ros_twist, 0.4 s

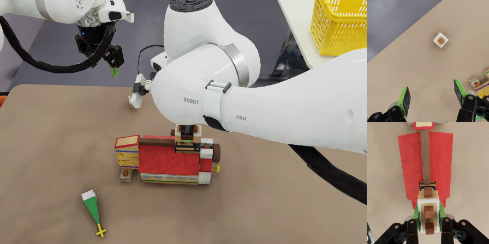R 455 -23 182, 0 0 -100, 100 -1 0, 32. L 678 231 179, 0 1 -100, -46 -89 0, 76. Camera 12 -32 778, 62 3 -78, 4 -100 0

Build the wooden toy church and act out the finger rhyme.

right_twist: {linear: {x: 0.001, y: 0.001, z: -0.021}, angular: {x: 0.00, y: 0.00, z: 0.00}}
right_gripper: {position: 0.000}
left_twist: {linear: {x: 0.000, y: 0.000, z: 0.000}, angular: {x: 0.00, y: 0.00, z: 0.00}}
left_gripper: {position: 0.075}
